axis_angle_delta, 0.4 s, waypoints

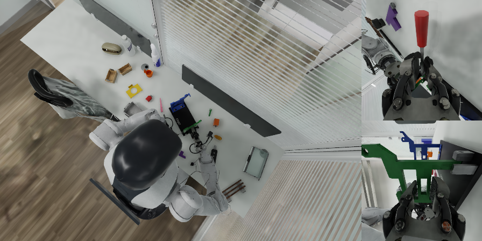R 362 -31 85, 49 87 -1, 0 -1 -100, 29. L 238 37 32, -2 -73 -68, 27 65 -71, 5. Camera 139 -96 1312, 17 13 -98, 63 -77 1

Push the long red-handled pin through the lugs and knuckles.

right rotation: -0.19 0.16 -0.97 0.1; gripper: 2.6
left position: 0.9 -0.4 0.1; rotation: 0.25 -0.73 0.64 0.1; gripper: 0.0
